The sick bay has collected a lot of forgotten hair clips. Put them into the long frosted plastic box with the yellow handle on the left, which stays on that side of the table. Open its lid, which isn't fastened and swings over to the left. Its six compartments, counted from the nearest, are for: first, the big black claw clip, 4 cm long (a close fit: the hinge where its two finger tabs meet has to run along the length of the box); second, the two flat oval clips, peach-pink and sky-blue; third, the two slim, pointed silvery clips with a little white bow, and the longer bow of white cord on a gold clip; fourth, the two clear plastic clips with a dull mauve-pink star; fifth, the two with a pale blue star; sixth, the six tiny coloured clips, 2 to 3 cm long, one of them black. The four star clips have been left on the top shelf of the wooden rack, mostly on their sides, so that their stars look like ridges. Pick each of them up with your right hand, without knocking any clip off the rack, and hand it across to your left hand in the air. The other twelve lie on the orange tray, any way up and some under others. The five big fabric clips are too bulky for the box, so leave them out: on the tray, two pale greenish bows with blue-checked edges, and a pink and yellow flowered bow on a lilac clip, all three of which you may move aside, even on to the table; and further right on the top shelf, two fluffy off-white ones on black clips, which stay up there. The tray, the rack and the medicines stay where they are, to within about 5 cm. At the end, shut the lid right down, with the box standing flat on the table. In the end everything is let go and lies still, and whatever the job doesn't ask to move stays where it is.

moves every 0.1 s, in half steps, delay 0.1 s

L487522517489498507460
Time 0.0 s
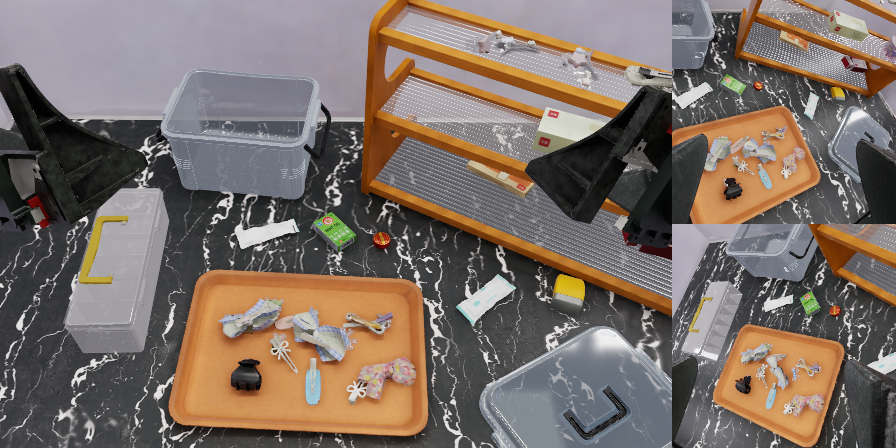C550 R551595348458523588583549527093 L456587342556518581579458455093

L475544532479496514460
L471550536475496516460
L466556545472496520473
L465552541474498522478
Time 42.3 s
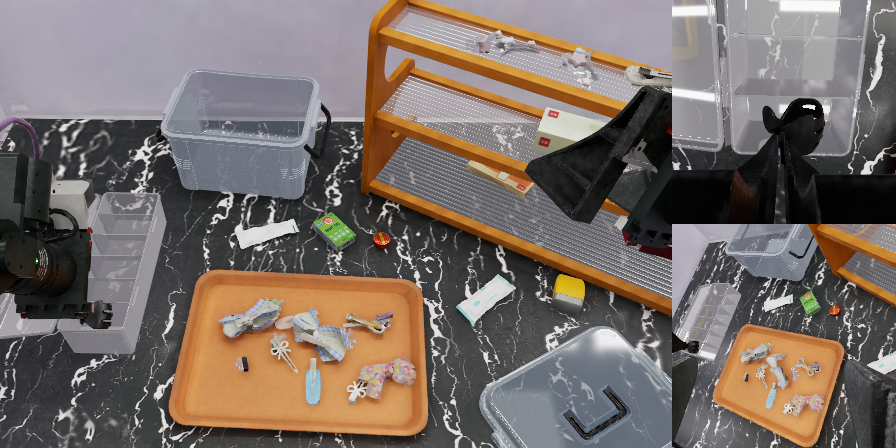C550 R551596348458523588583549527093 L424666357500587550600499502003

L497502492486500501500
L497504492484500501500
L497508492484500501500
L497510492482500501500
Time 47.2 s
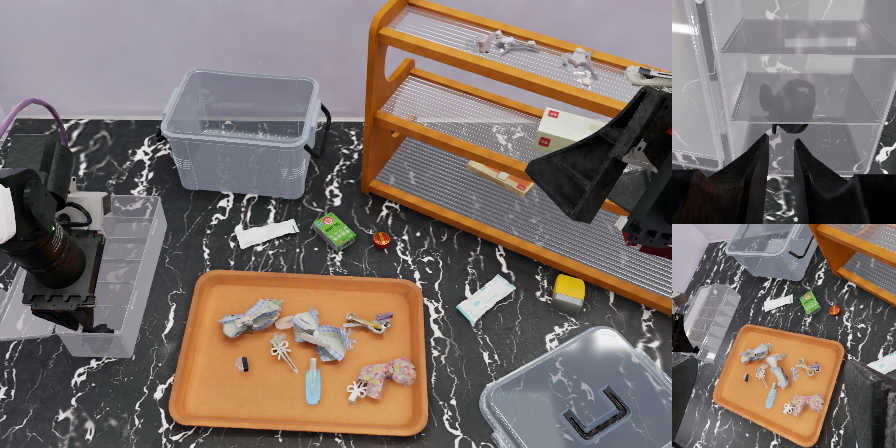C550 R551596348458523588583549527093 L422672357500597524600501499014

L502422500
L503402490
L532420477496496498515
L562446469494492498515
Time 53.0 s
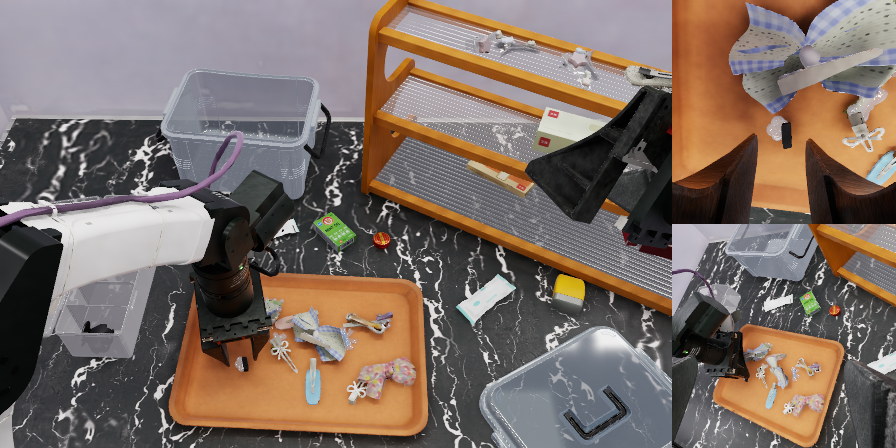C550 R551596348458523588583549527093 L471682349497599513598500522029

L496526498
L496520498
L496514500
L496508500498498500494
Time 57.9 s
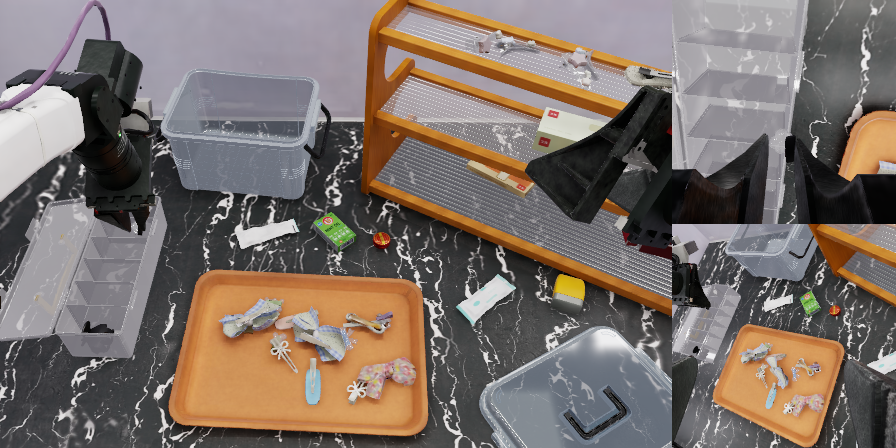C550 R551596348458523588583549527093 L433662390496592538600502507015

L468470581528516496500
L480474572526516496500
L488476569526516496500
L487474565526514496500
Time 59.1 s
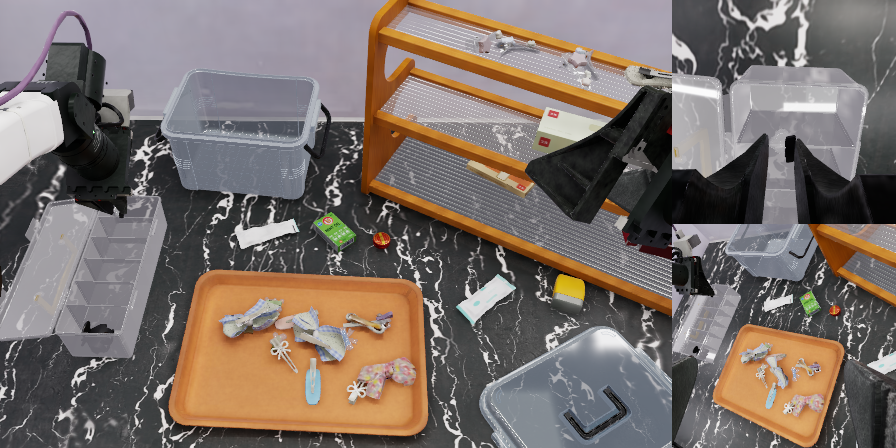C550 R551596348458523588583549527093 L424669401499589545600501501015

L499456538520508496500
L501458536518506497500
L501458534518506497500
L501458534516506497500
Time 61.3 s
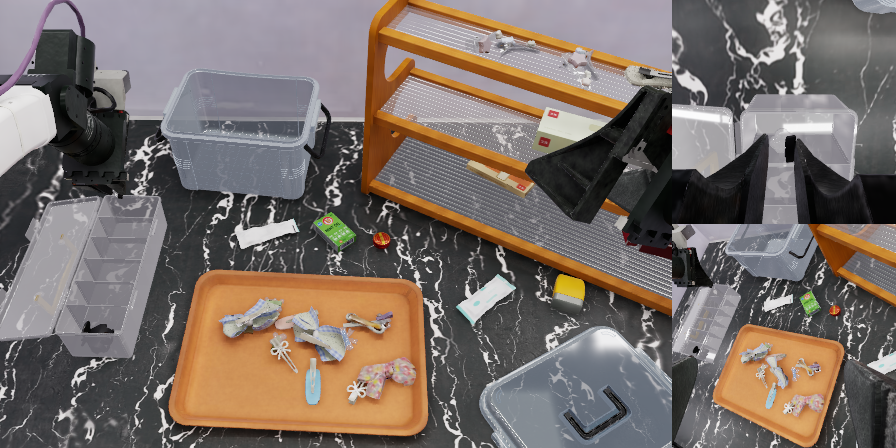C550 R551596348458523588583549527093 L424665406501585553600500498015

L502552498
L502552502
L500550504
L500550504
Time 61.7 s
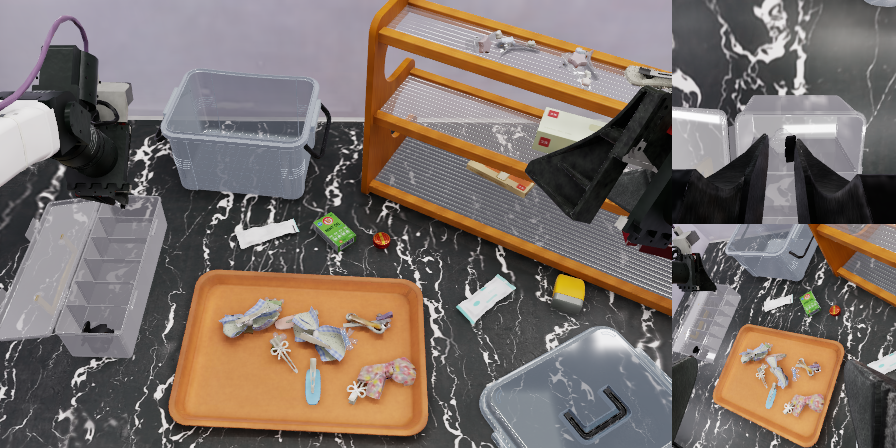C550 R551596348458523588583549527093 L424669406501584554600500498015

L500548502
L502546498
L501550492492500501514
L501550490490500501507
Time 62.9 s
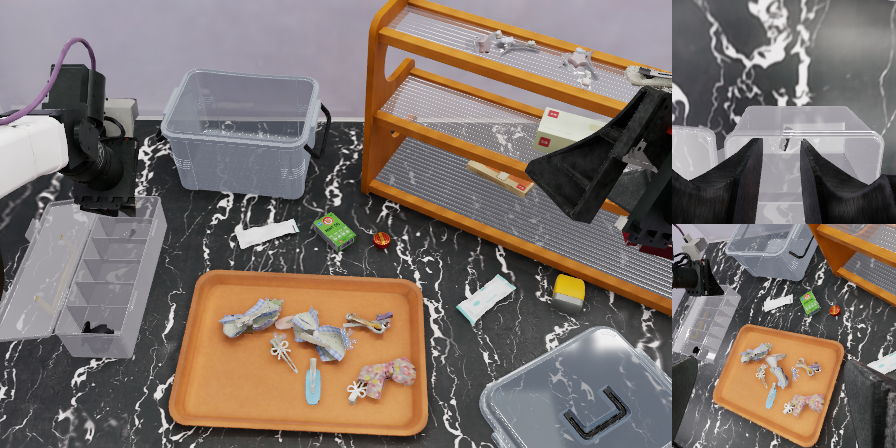C550 R551596348458523588583549527093 L424675406501585553600500498022

L499478508
L499460508
L499444508
L501432508
L500426504
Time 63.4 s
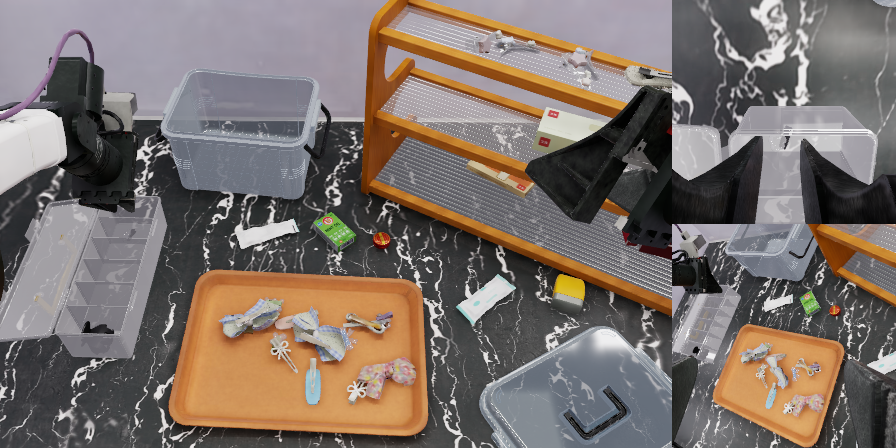C550 R551596348458523588583549527093 L424672407501585553600500498022

L504406494500502500500
L505384488500506500500
L520398474500522502500
L531418461500536502500
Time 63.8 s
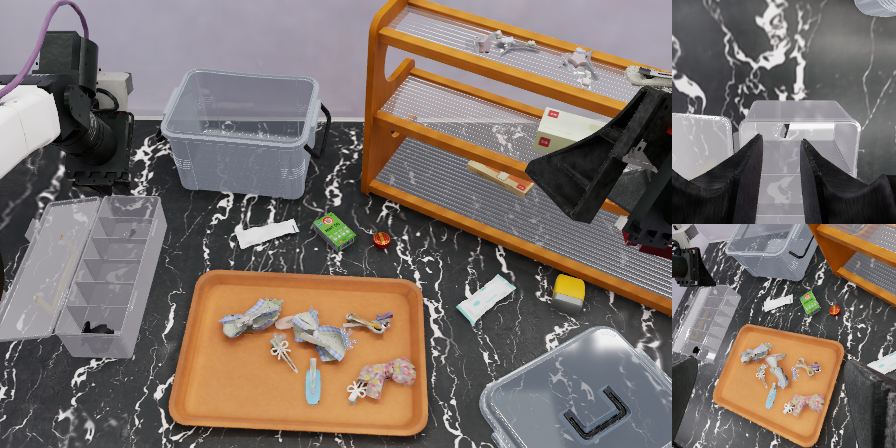C550 R551596348458523588583549527093 L424663408501585552600500497022

L544444448500550502500
L554462447500558502500
L560478445498562502500
L562482447500564502500
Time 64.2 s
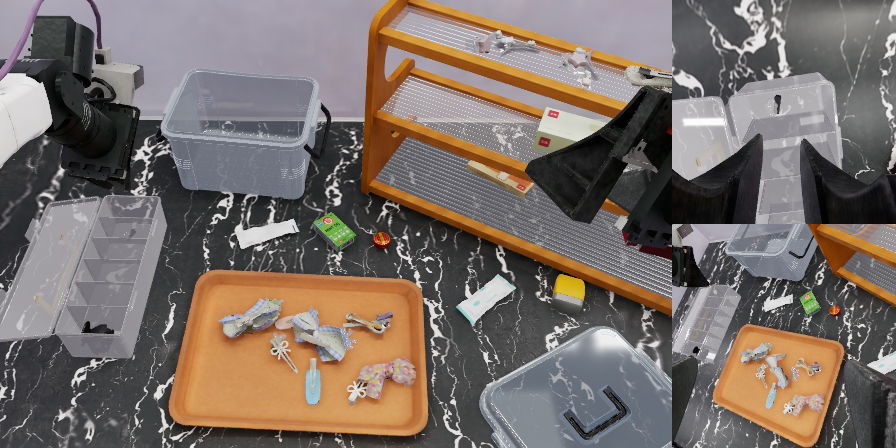C550 R551596348458523588583549527093 L429659402510586550597502475022

L560482449500564502500
L558478449502564500500
L558472451504564500500
L558474449504564500500
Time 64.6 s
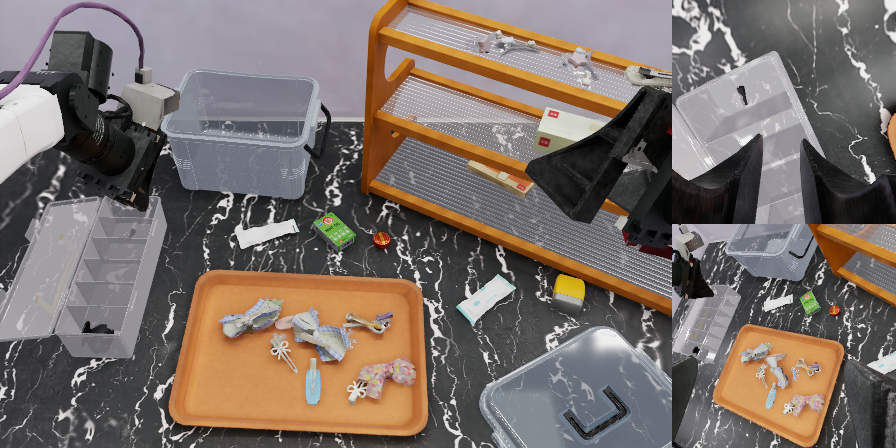C550 R551596348458523588583549527093 L436661396521588543586504450022

L560476447502566500500
L560476447502566498500
L560478445500566498500
L557480441500564498500
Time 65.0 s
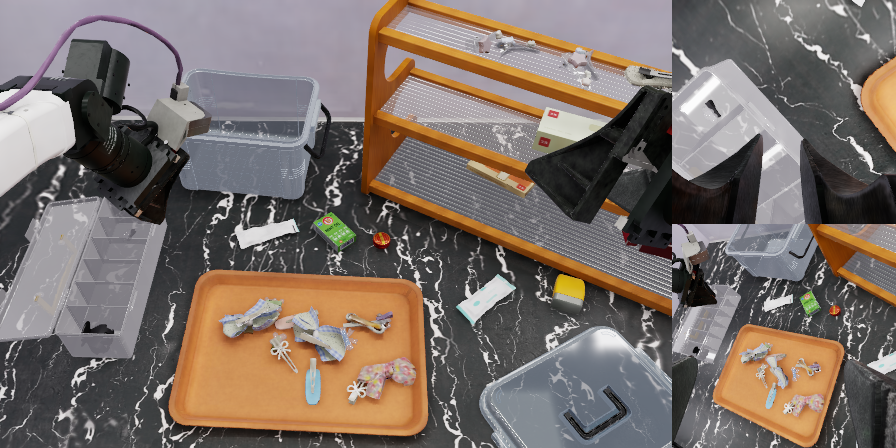C550 R551596348458523588583549527093 L443662391531588536569505428022

L557480439500564498500
L559480437498564498500
L557480439498564498500
L557480439498564498500
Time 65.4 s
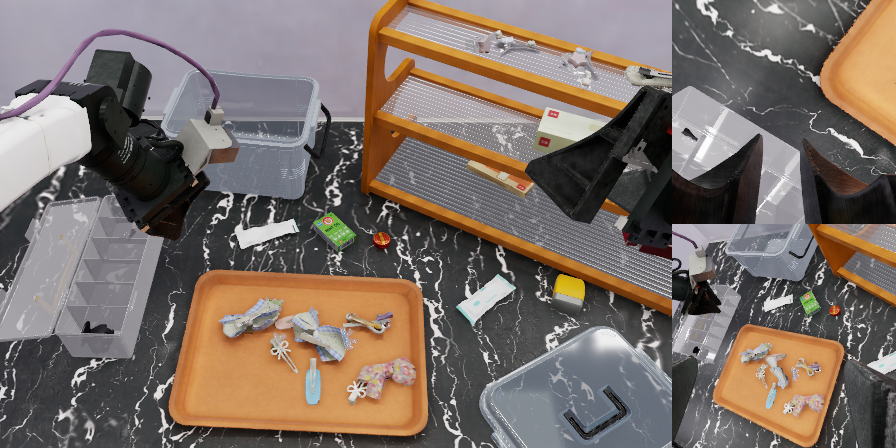C550 R551596348458523588583549527093 L450663385537589525546506411022

L557480437498564496500
L555482437498564496500
L555484437496564496500
L553484438496562496500
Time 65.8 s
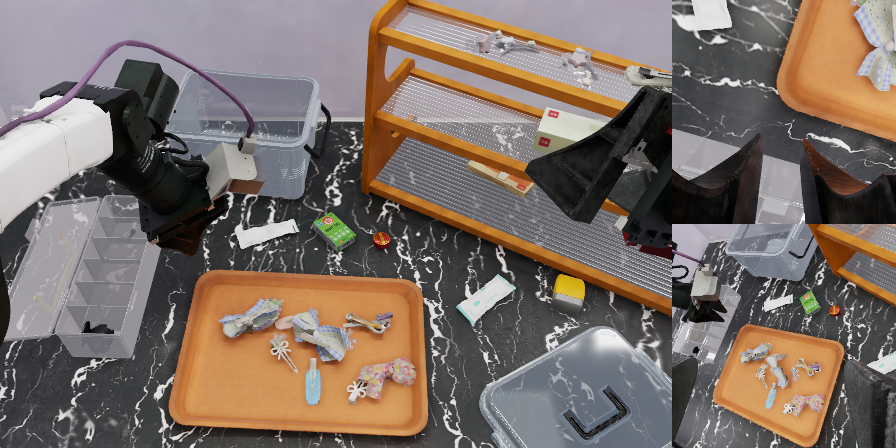C550 R551596348458523588583549527093 L457664379541590514519506402022

L555486435494562496500
L555488437494562496500
L553490440494562496500
L553492442492562497500
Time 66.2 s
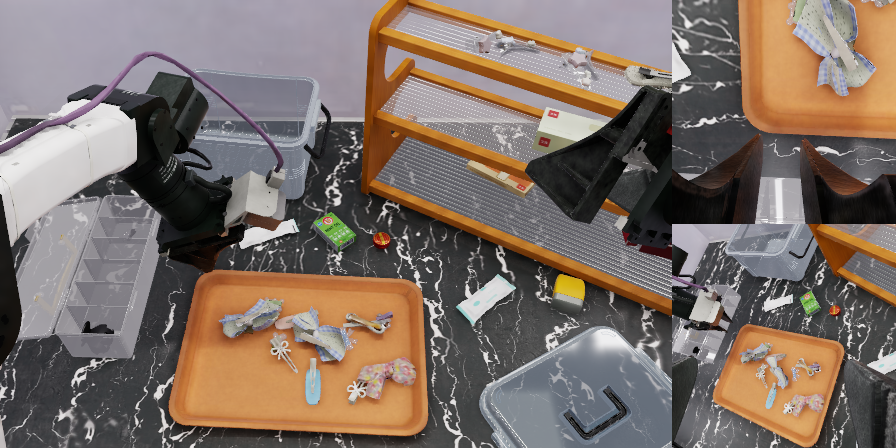C550 R551596348458523588583549527093 L464664372541591501491506401022

L554494443492562497500
L553498442490560497500
L551502440490560499500
L549500438488560499500
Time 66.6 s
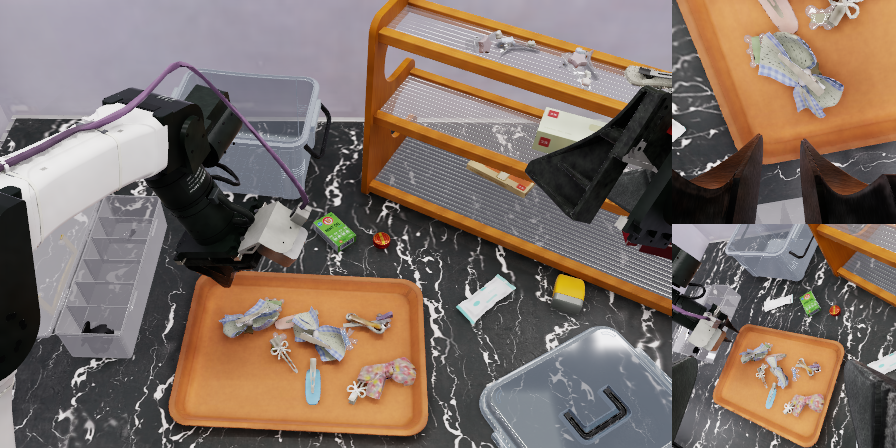C550 R551596348458523588583549527093 L471665367538592491467505406022

L536494453490544497500
L531494455490540499500
L525494458490536499500
L527494458490536499500
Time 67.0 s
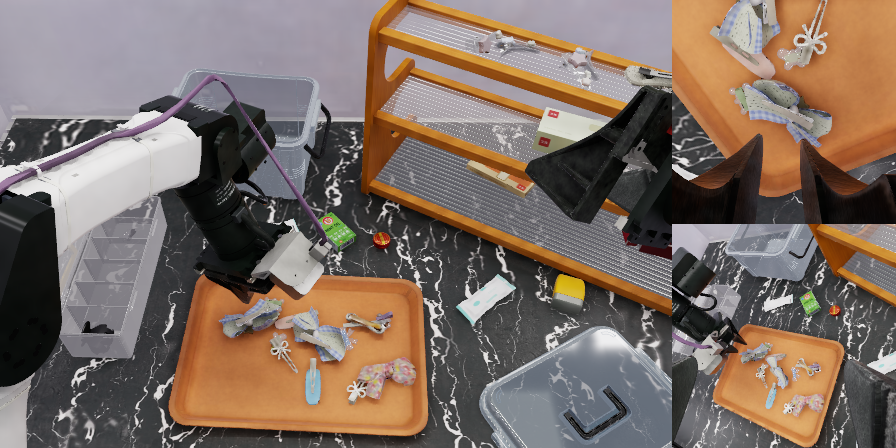C550 R551596348458523588583549527093 L477667363535592483446504416022

L519494464490528501500
L517492464490524501500
L512492469490520501500
L512492469490520501500
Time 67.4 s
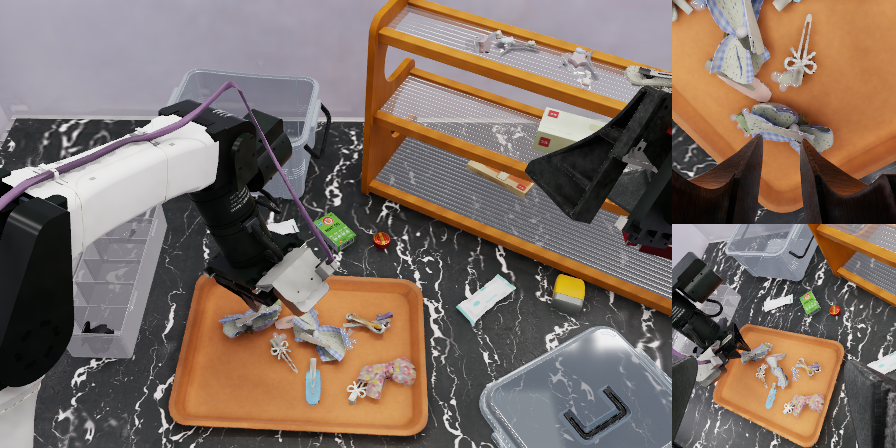C550 R551596348458523588583549527093 L480667360532592478435504424022

L512492469490522503500
L511494467490522503500
L512492469490522503500
L504492472490516505500
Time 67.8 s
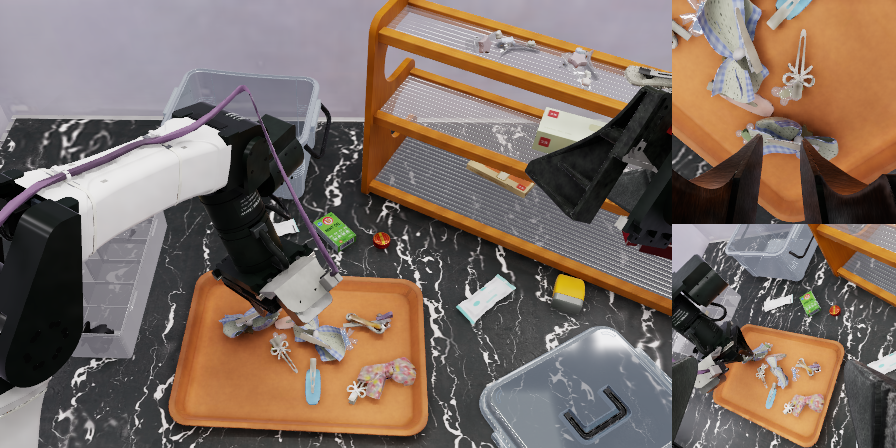C550 R551596348458523588583549527093 L483668357530592474428504431022

L498490478490510505500
L494490480490506505500
L492490481490504505500
L495490482490502503500
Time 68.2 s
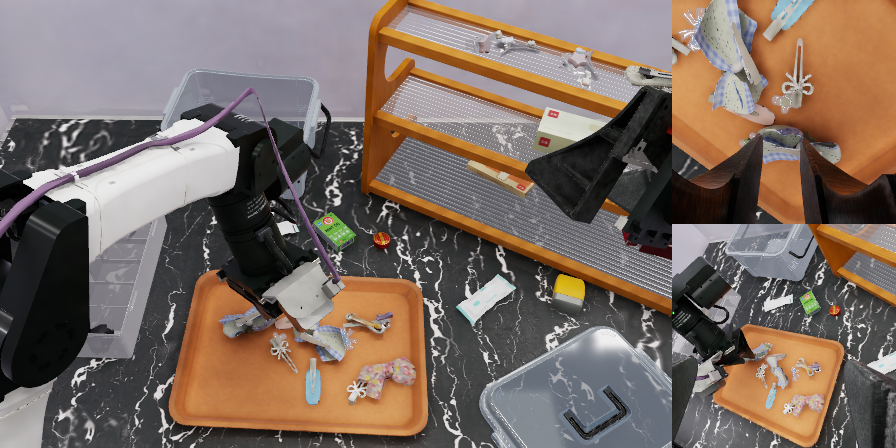C550 R551596348458523588583549527093 L484668357529592473426503433022

L495490482490502503500
L495492482492502503500
L495494484492502503500
L497498486
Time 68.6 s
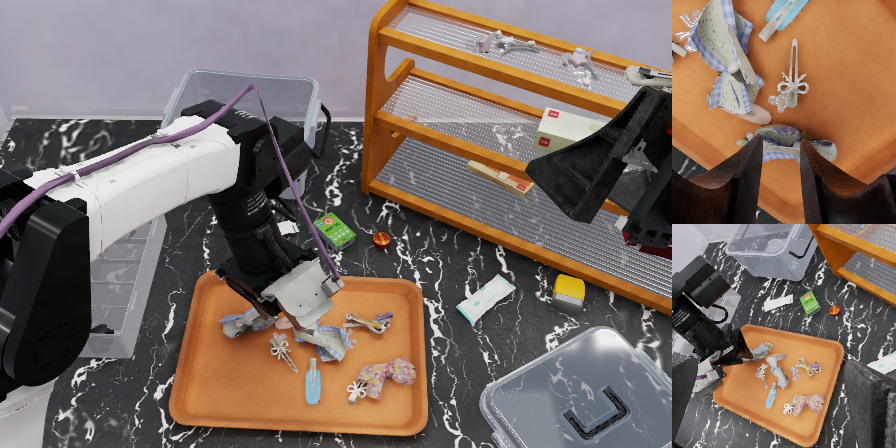C550 R551596348458523588583549527093 L483667356527592471425501434022

L499498492
L502500496
hold
L504500502
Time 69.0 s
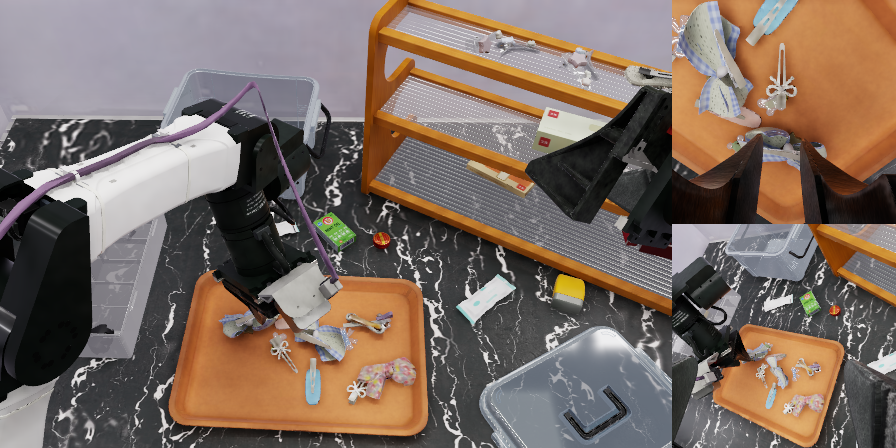C550 R551596348458523588583549527093 L483667355526591469425499434022

L504500502
L504500502
L504500502
L504500502
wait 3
L504512500508500503500
L504524500515498511500
L504538498521498516500
L496542496526496524500
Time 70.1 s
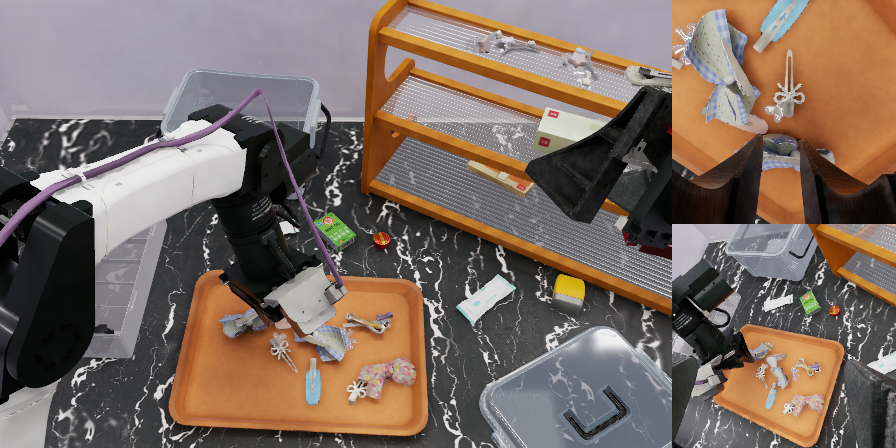C550 R551596348458523588583549527093 L485670353524592470424499436022

L489538507526494520500
L485526515525492514500
L484510521521492508500
L482506520517492507500
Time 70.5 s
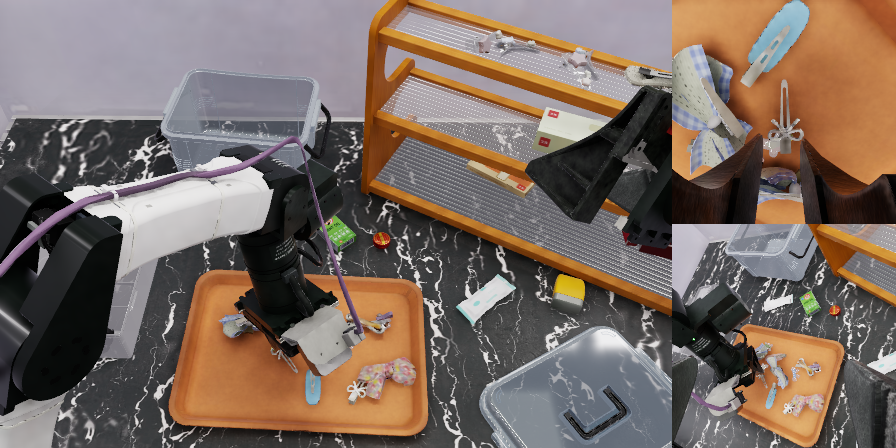C550 R551596348458523588583549527093 L486678351517595475423498436022

L483502517514494505500
L483508511512494505500
L481504508510494505500
L481500508508494505500
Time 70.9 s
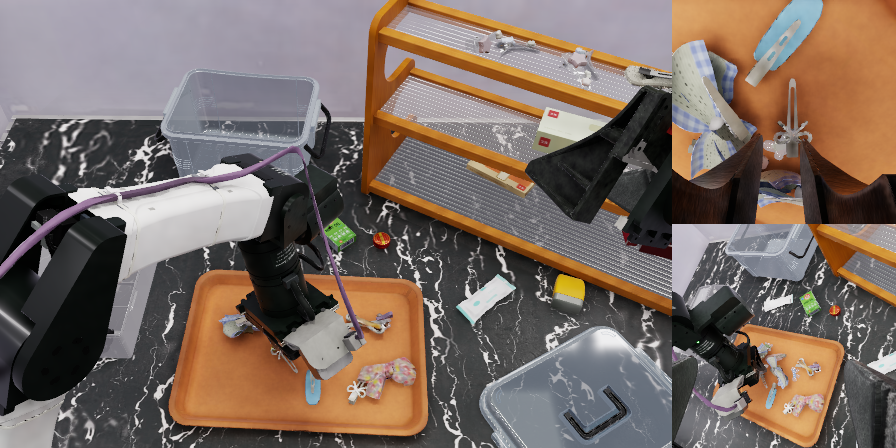C550 R551596348458523588583549527093 L486680353518596478423500436022

L483494507508494505500
L483498507509494507500
L480502506509494507500
L480506506507494507500
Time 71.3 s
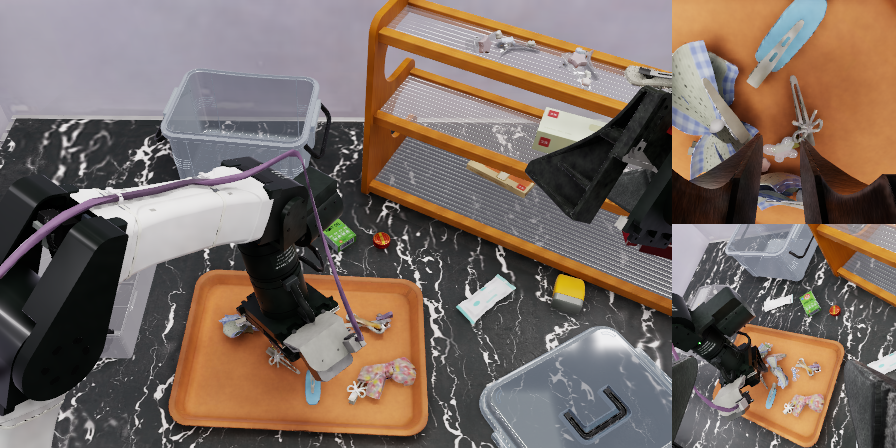C550 R551596348458523588583549527093 L487680353518596479423500436022

L478512504507494507500
L480508504507494507500
L478506502505494508500
L478502504505494508494
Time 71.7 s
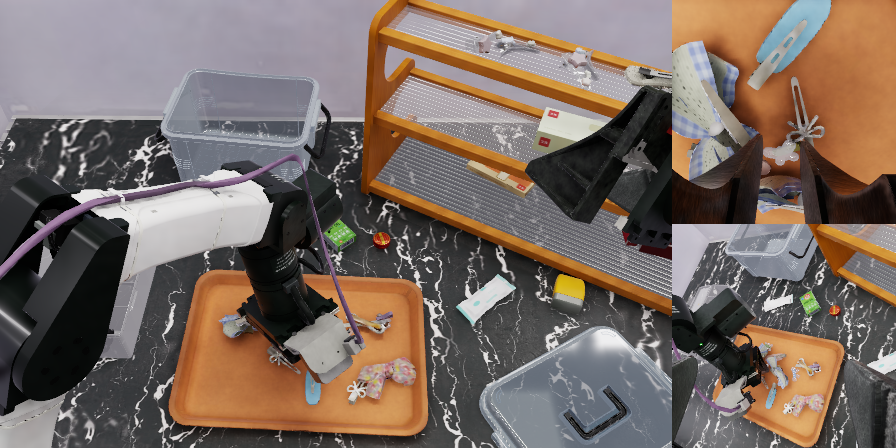C550 R551596348458523588583549527093 L487681353519596479423501436022

L478502504505494508494
L480502504505494508489
L480502502505494508491
L482500501504496506492
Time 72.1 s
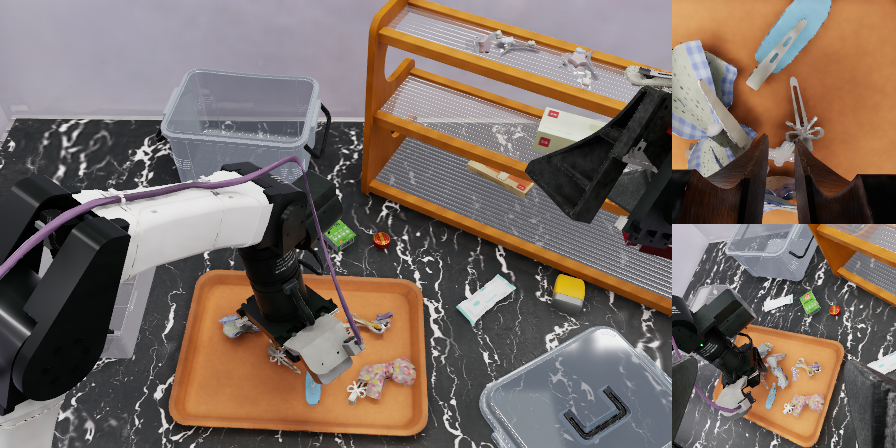C550 R551596348458523588583549527093 L486682353518596480424500435010

L486498503504496506494
L490494501502498504495
L494494500
L498494500
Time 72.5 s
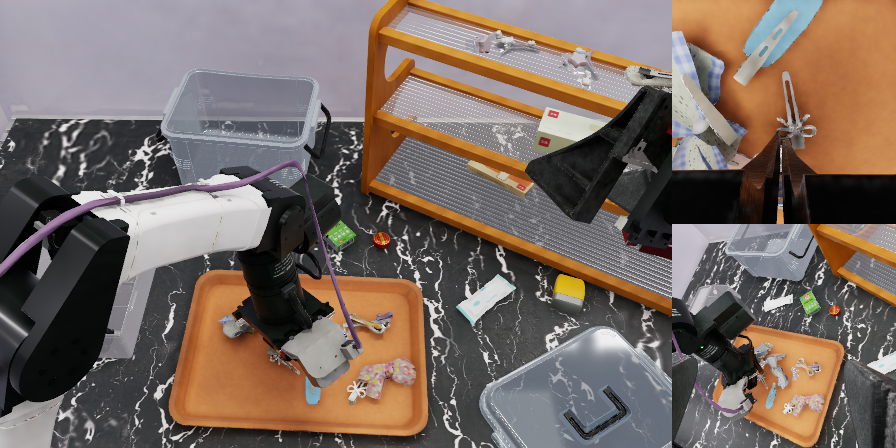C550 R551596348458523588583549527093 L484683354515597482425499434000

L500494500
L500494500
L500494500
L502494498
L502496500
hold
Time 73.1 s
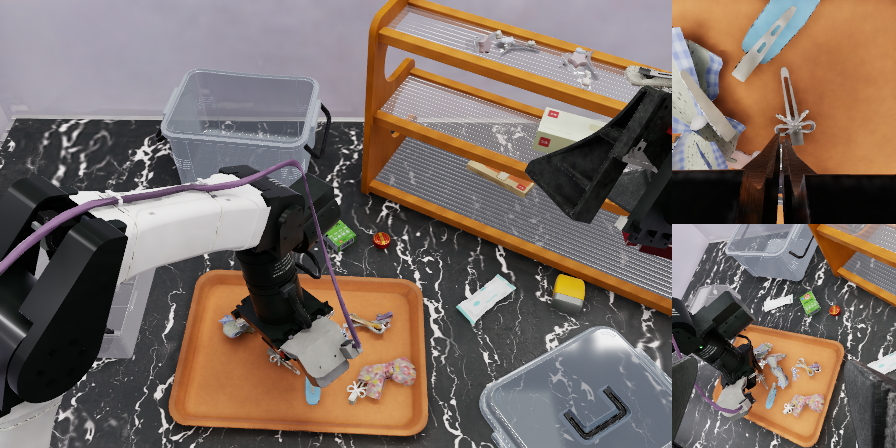C550 R551596348458523588583549527093 L484682353515597482425499434000

hold
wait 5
L502490502500498496518
L500482500498494494518
L496482498495486492515
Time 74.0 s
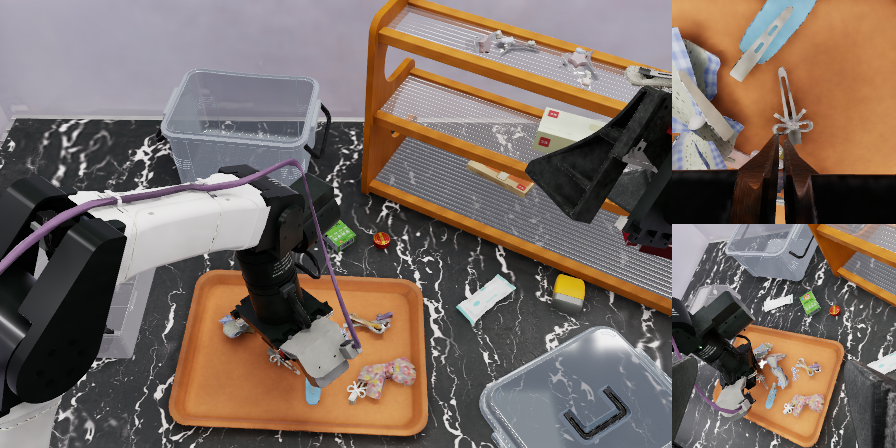C550 R551596348458523588583549527093 L484682353515597481425499434016

L492480497491478489500
L492482497489472485500
L489488491487468483500
L493494487487476487500
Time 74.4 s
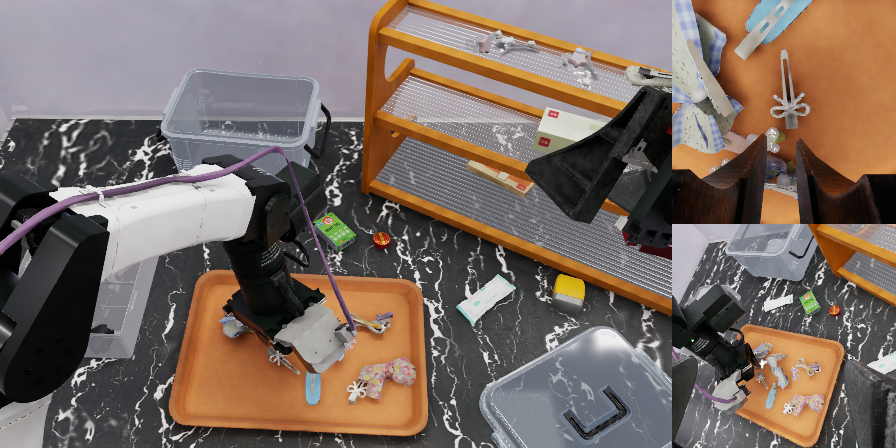C550 R551596348458523588583549527093 L482679355522596481432501426017

L497502484489486493500
L505512488494494495500
L505520488494496496500
L505526488496496496500
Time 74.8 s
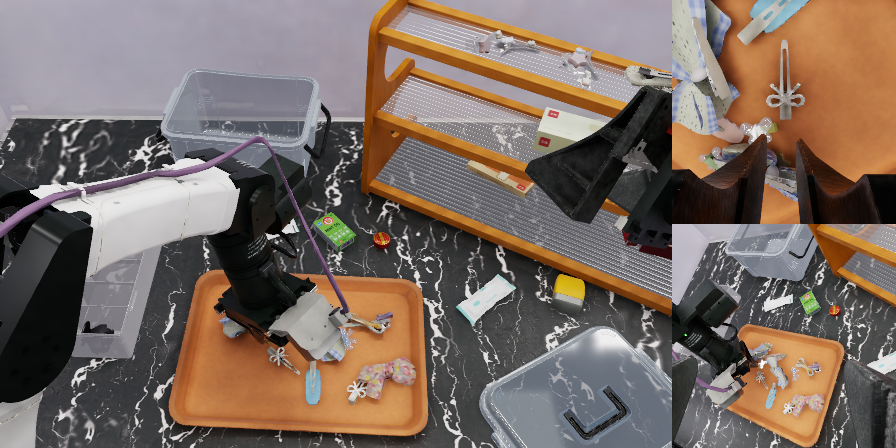C550 R551596348458523588583549527093 L481678354525595480436501423017

L503530488496496496500
L503528490
L505520494
L508520495
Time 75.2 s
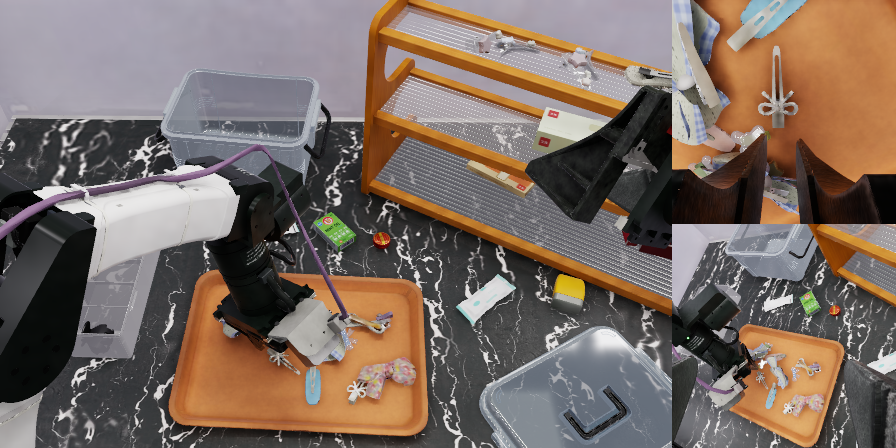C550 R551596348458523588583549527093 L480680353525595480437500423017

L505524494
L503530492
L503534490
L503532490
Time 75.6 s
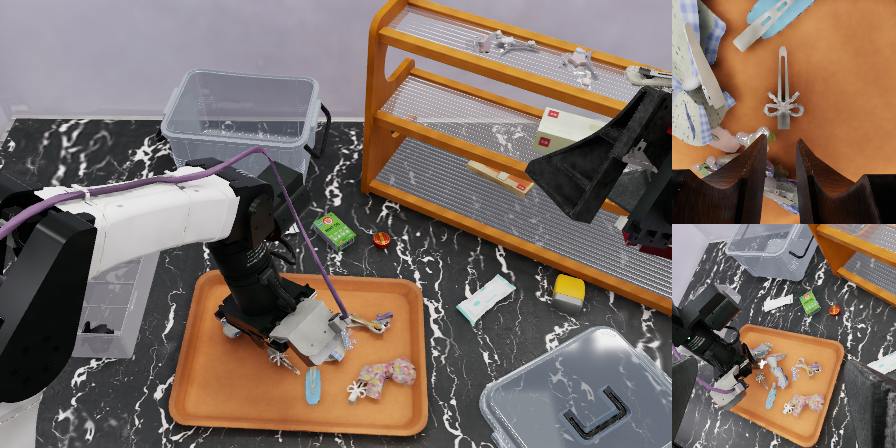C550 R551596348458523588583549527093 L481680354526595481437501422017

L503528490
L503526490494498500494
L503526488492498501494
L501524488492498501491
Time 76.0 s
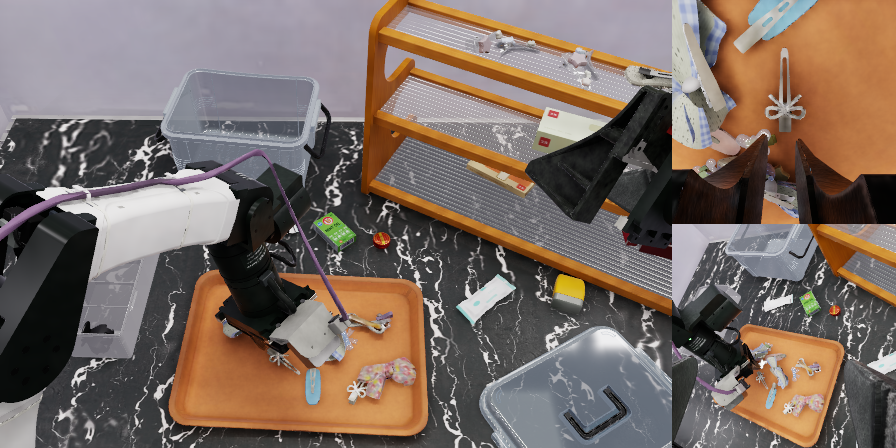C550 R551596348458523588583549527093 L481681354526595481437502422012

L501524488492500501493
L501524488494500500494
L501522490494500500495
L502514494
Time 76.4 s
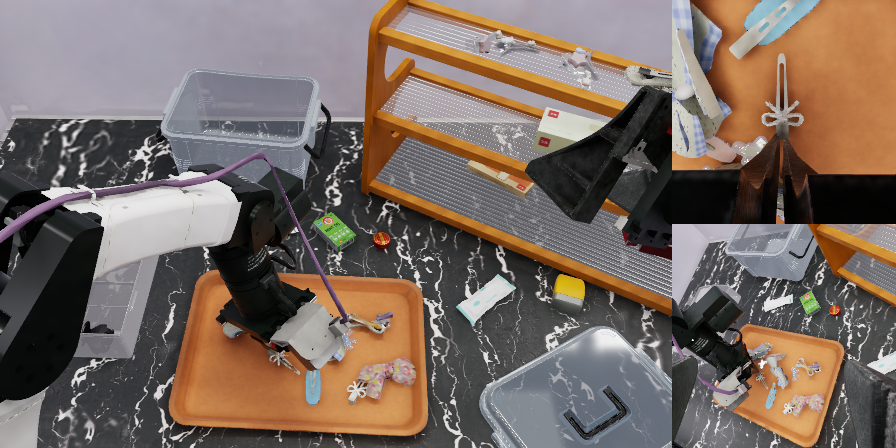C550 R551596348458523588583549527093 L481683353526594480437501422000

L502510494
hold
hold
L500502498500500500504
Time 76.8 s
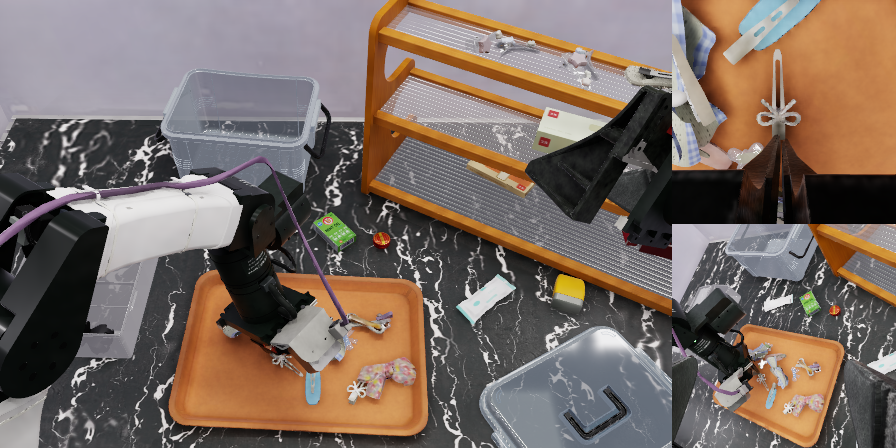C550 R551596348458523588583549527093 L481684353526594479438500422000

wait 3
L500502500500500500518
L500502498500500500518
L500502498498500500515
L491504491
L491502489494500504500
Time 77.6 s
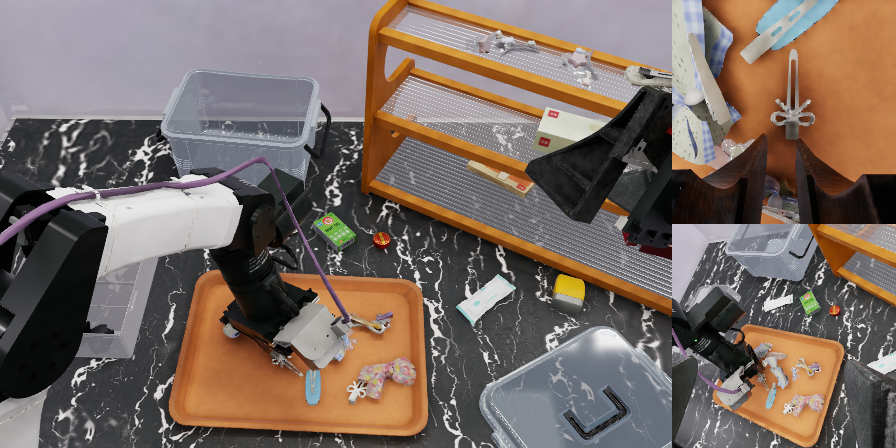C550 R551596348458523588583549527093 L482684354528594481438503422017

L491502489494500504500
L493502489494500504500
L493502487496500506500
L497504486499500510500
L497504486501500512500
L499504484503500514500
L499504484503500514500
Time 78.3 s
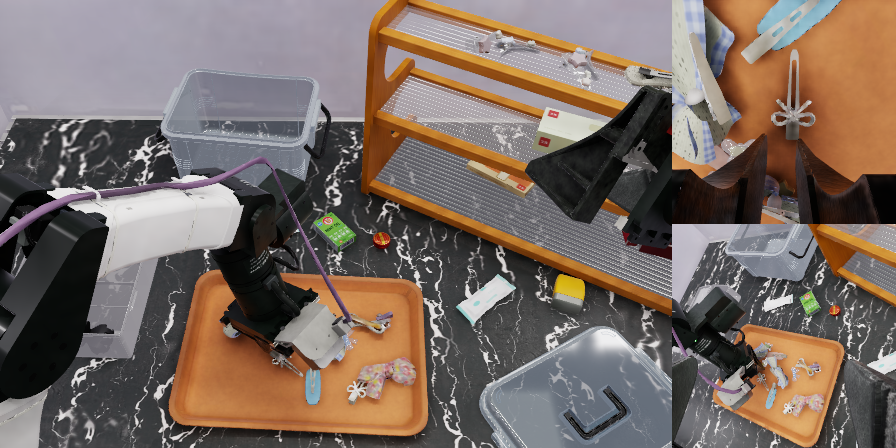C550 R551596348458523588583549527093 L482684354527595482438503421017

L499506484503502512500
L497508484501502510500
L495510484499502508500
L495508486499502508500
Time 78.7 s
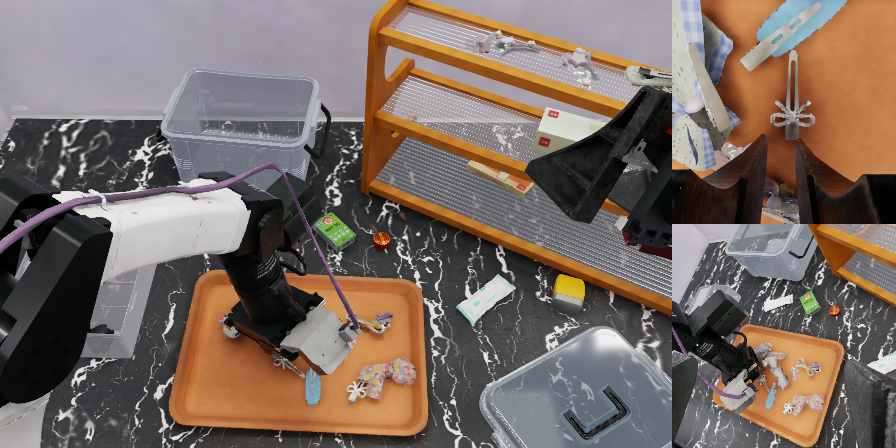C550 R551596348458523588583549527093 L483684354525596484438502421017

L495508486499502508500
L495508486498502506494
L495508486498502506494
L495508486498502506491
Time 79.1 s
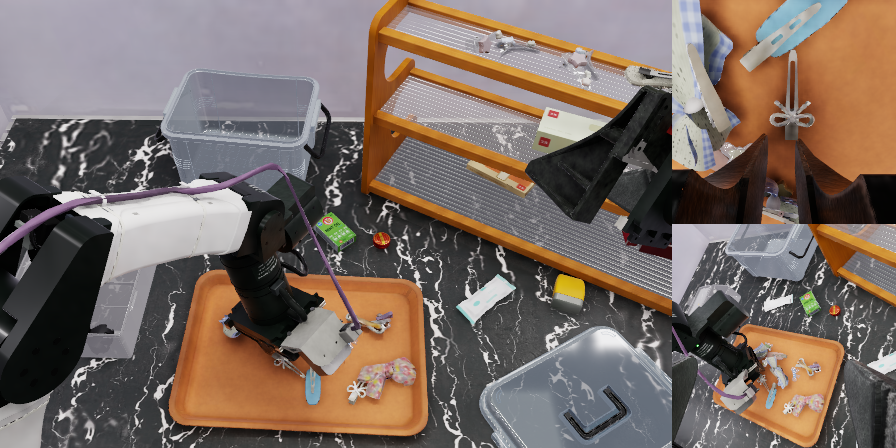C550 R551596348458523588583549527093 L482684353524596483439501421012

L497508488498502506493
L499508490500504504494
L502508494502504504495
L504508496502504502500
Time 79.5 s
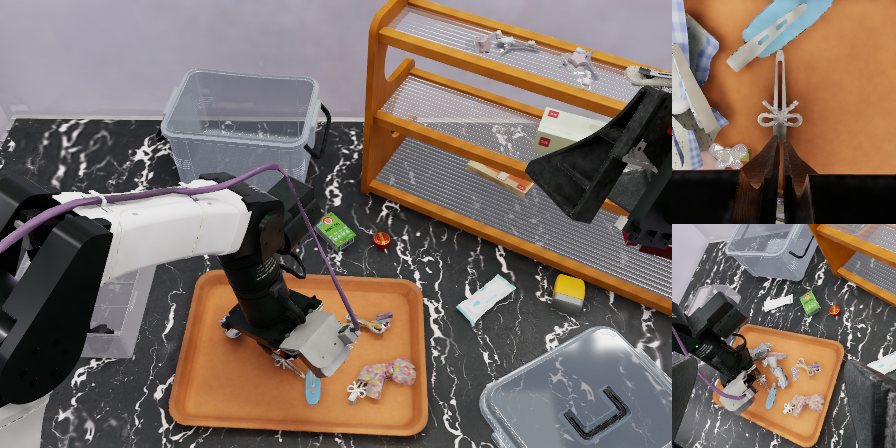C550 R551596348458523588583549527093 L482684352523596482440499420001

L504508498502504502500
L504508498502506502500
L504508498502506502500
L504508498502506502504
L504508498
L504508498502504502500
L504508498
L504508498502504502500
L504508498502504502500
L504508498502506502500
L504508498502506502500
L504508498502506502500
L504508498502504502500
L504508498
L504508498502504502500
L504508498502504502500
L504508498502506502515
L504508498502506502515
L504508498502504502513
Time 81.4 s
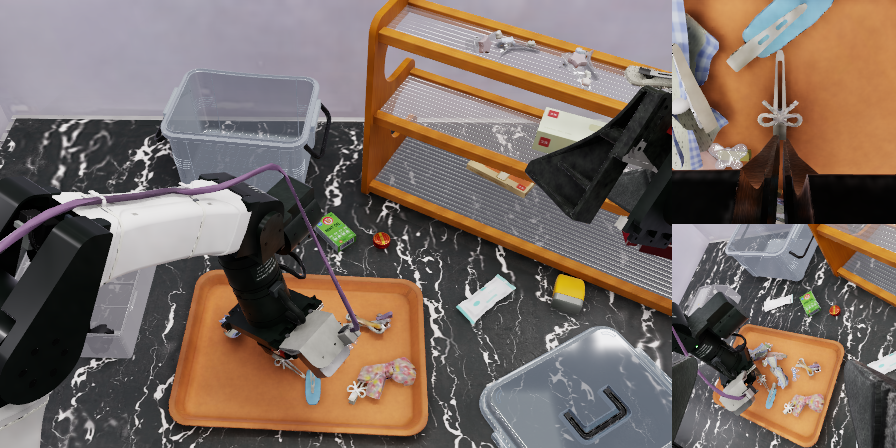C550 R551596348458523588583549527093 L482684354524596484440502420013

L499508490500504504500
L497508488498504506500
L497508486498504506500
L497508486498504506500
L499506486499504508500
L501506484501504508500
L503504484501504510500
L505502482501504510500
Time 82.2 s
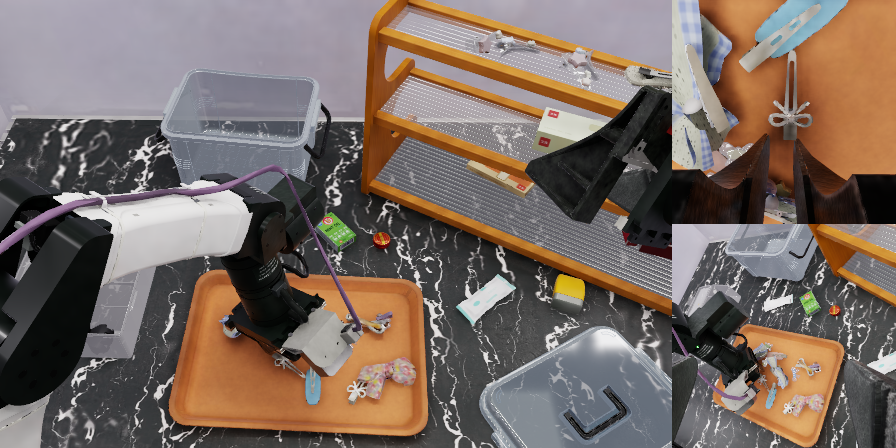C550 R551596348458523588583549527093 L483684354523596485439502421014

L506500479501504510500
L508498479501504508500
L507500481501502508500
L503500486501502508500
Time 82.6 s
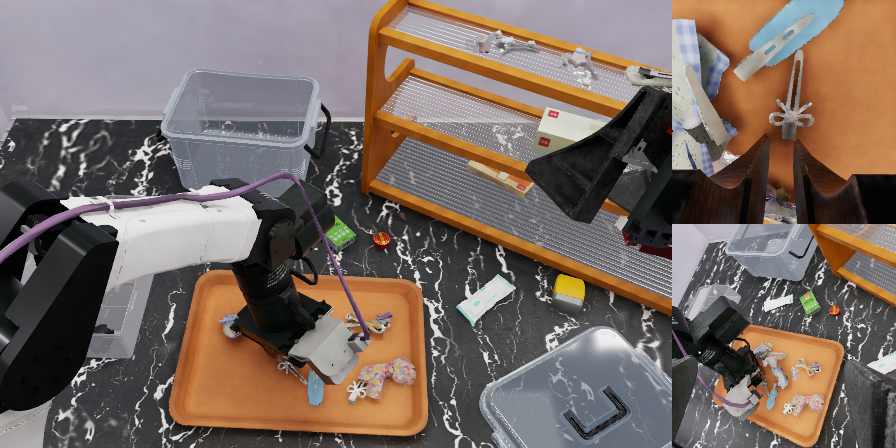C550 R551596348458523588583549527093 L484684352520597486438501422014

L499502490500500506500
L499504490
L499504490
L497504490
